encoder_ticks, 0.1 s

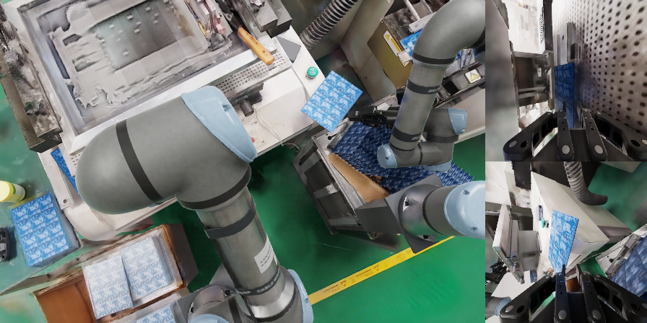R joints -110 -174 -134 69 144 35, 353 -346 -187, 56 66 -51, -33 -39 -86, 26. L joints -91 -137 -127 57 93 88, 635 180 25, 89 5 -46, -46 -2 -89, 27. Camera 183 153 858, 17 -8 -98, -42 -91 0
792,64,519,2828,3687,2447,26,1017,487,605,2695,3108,3053,27

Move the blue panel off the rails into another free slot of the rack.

847,57,532,2883,3657,2524,27,1008,518,484,2779,3115,3050,27
